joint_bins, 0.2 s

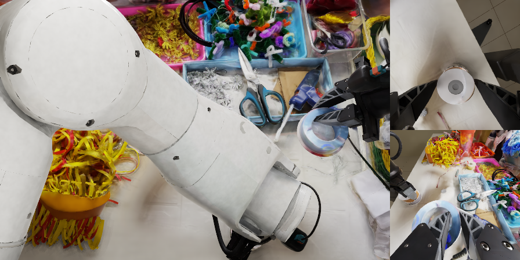R joints -54 -27 50 -85 21 6 78, 404 -233 143, 0 67 -74, 100 0 0, 16. L joints 163 108 -137 -102 -85 36 -9, 208 -116 50, -3 -6 -100, -86 50 0, 78. Camera 93 -20 812, 37 2 -93, 5 -100 0

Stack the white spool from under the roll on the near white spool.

128 128 128 128 128 128 128 0 114 122 117 118 124 133 123 252
